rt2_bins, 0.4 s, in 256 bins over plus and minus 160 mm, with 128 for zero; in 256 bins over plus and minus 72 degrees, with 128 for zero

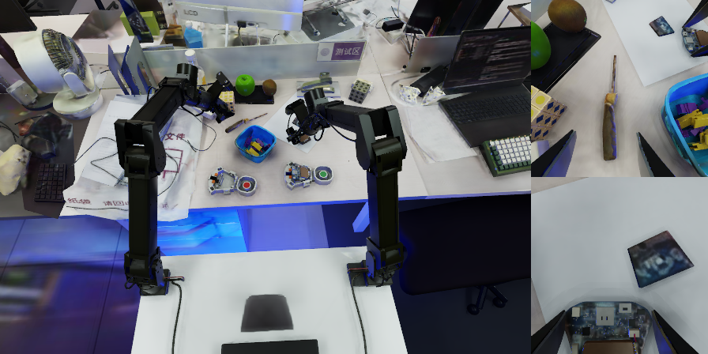R 503 -143 15, 42 27 -87, 53 -85 0, 72. L 555 108 103, 33 -64 -70, -88 -47 1, 48. Camera -171 -9 830, 52 0 -85, -4 -100 -2

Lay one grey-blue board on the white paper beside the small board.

0 128 128 128 128 129 128 1 128 128 128 128 128 128 116
